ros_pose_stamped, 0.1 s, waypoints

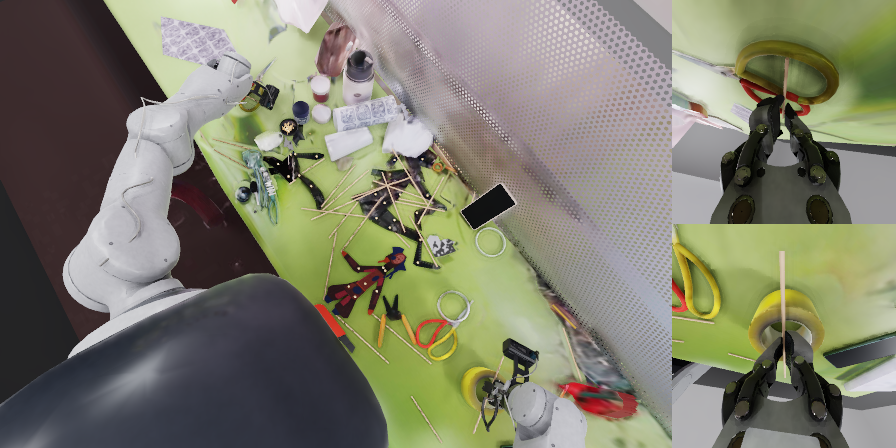R 415 -353 68, -1 0 -100, 46 -89 0, 2. L 342 759 24, 10 46 -88, -81 -48 -34, 0. Camera 199 7 1028, 14 21 -97, 82 -57 0
right_pose: {position: {x: 0.4150, y: -0.3533, z: 0.0684}, orientation: {x: -0.972, y: -0.235, z: 0.003, w: 0.000}}
right_gripper: {position: 0.0024}
left_pose: {position: {x: 0.3417, y: 0.7593, z: 0.0242}, orientation: {x: -0.857, y: 0.456, z: 0.067, w: 0.233}}
left_gripper: {position: 0.0004}

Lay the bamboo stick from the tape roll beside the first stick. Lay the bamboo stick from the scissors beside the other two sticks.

right_pose: {position: {x: 0.4027, y: -0.3549, z: 0.1038}, orientation: {x: -0.971, y: -0.238, z: 0.000, w: -0.001}}
right_gripper: {position: 0.0000}
left_pose: {position: {x: 0.3403, y: 0.7564, z: 0.0553}, orientation: {x: -0.856, y: 0.457, z: 0.066, w: 0.234}}
left_gripper: {position: 0.0000}
